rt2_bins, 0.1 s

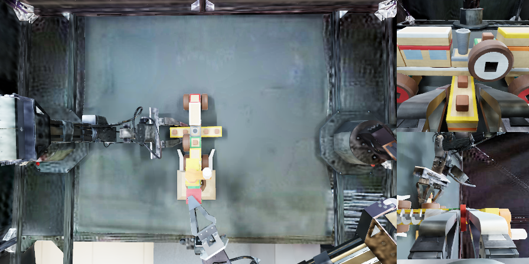R -140 19 221, 81 52 -28, 32 1 95, 6. L 27 58 35, 4 -97 -25, -100 -4 0, 31. Camera -1 1 700, 4 2 -100, 1 -100 -2

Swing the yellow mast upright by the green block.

0 124 128 125 129 116 129 255 128 128 128 128 128 128 255
